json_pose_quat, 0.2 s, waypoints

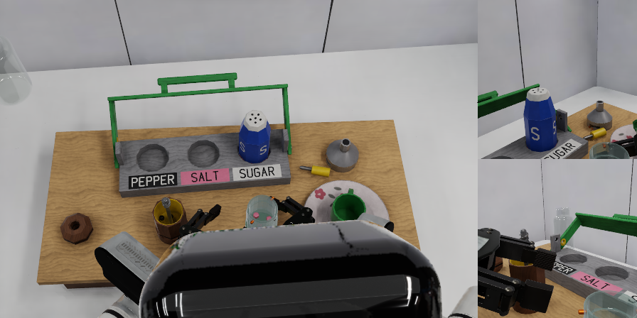R 341 -31 137, 63 71 -32, 74 -67 0, 60. L 305 24 197, 70 -65 -31, -68 -73 0, 60. Camera -26 35 971, 50 -4 -87, -7 -100 0
{"right": {"position": [0.341, -0.031, 0.137], "rotation": [0.237, -0.741, -0.331, -0.533], "gripper": 0.060}, "left": {"position": [0.305, 0.024, 0.197], "rotation": [0.217, 0.753, -0.294, 0.548], "gripper": 0.060}}

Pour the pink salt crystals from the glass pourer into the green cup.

{"right": {"position": [0.344, -0.028, 0.137], "rotation": [0.238, -0.741, -0.330, -0.534], "gripper": 0.019}, "left": {"gripper": 0.061}}
